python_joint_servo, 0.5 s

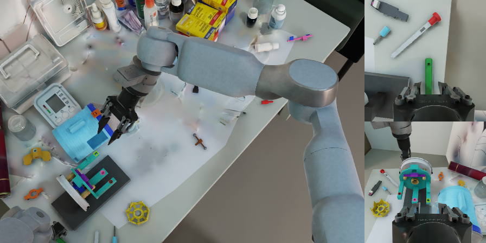R joints 3 57 -50 65 32 -10 -68, 547 -32 171, -9 69 -72, 99 13 0, 40. L joints -43 -69 136 -100 -1 -7 22, 421 227 25, 4 1 -100, -25 97 0, 38. Camera 126 24 1280, 28 -21 -94, -59 -81 0
right.servo_j([0.046, 0.999, -0.864, 1.141, 0.552, -0.180, -1.183])
right.gripper.move(0.040)
left.servo_j([-0.743, -1.205, 2.369, -1.738, -0.025, -0.125, 0.377])
left.gripper.move(0.038)

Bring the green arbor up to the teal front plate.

left.servo_j([-0.709, -1.212, 2.366, -1.718, -0.018, -0.113, 0.366])
left.gripper.move(0.034)
